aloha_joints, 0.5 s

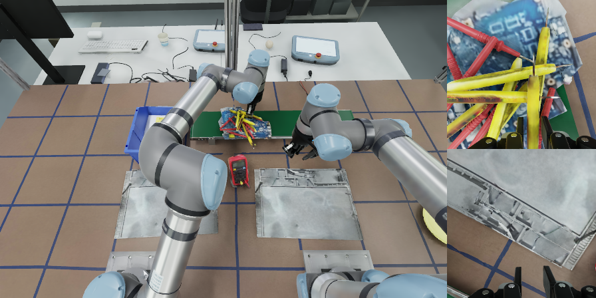R joints 92 -91 113 -112 -90 153, 450 -221 187, 0 0 -100, -49 87 0, 26. L joints -114 -142 -47 -80 91 -96, 702 -80 108, 0 0 -100, 95 -31 0, 22. Camera 48 39 930, 50 1 -87, -1 -100 -1
[-1.981, -2.481, -0.818, -1.403, 1.586, -1.671, 0.25, 1.607, -1.596, 1.981, -1.956, -1.577, 2.672, 0.30]

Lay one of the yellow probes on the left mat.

[-1.978, -2.466, -0.794, -1.440, 1.578, -1.661, 0.00, 1.607, -1.596, 1.981, -1.955, -1.577, 2.672, 0.30]
